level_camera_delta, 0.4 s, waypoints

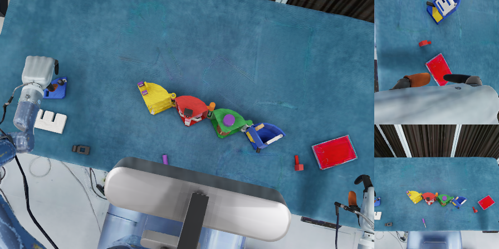R 435 895 -1, -17 85 50, 24 -46 86, 21, tips 3 102 108, -8 122 133, -13 79 74, -29 85 66, -47 88 59. L -427 1053 349, 17 98 1, 4 -2 100, 31, tips -2 100 116, 15 129 135, 23 76 92, 36 81 76, 55 87 71. Camera 1103, 0 98 18, 100 0 0

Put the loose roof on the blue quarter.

R500500500500500500507i500500500l500500500 L503532499500500500502m500500500
